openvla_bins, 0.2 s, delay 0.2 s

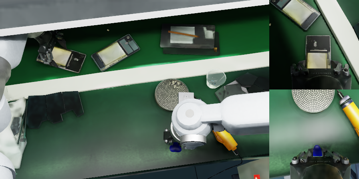R 129 171 995, 0 35 94, 100 4 -2, 25. L -259 -114 1116, 22 41 89, -30 89 -34, 77. Camera 1002, 0 -36 -93

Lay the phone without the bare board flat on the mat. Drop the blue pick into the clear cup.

128 132 126 127 126 124 61 128 128 128 128 128 128 156
